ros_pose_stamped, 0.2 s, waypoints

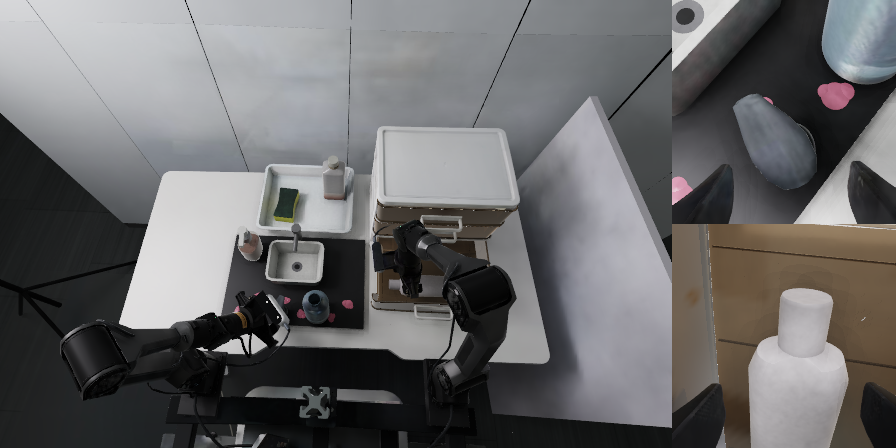R 246 -220 64, -17 -14 -98, 98 7 -18, 76. L 145 146 56, 38 -43 -82, -77 -64 -3, 63. Camera -86 -45 1047, 46 3 -89, 4 -100 -1
right_pose: {position: {x: 0.2463, y: -0.2201, z: 0.0641}, orientation: {x: -0.673, y: -0.731, z: 0.110, w: 0.014}}
right_gripper: {position: 0.0762}
left_pose: {position: {x: 0.1450, y: 0.1457, z: 0.0558}, orientation: {x: 0.862, y: -0.408, z: 0.278, w: 0.117}}
left_gripper: {position: 0.0632}

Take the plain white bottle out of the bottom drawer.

right_pose: {position: {x: 0.2462, y: -0.2280, z: 0.0537}, orientation: {x: -0.689, y: -0.717, z: 0.107, w: 0.013}}
right_gripper: {position: 0.0773}
left_pose: {position: {x: 0.1449, y: 0.1456, z: 0.0558}, orientation: {x: 0.862, y: -0.408, z: 0.278, w: 0.117}}
left_gripper: {position: 0.0642}
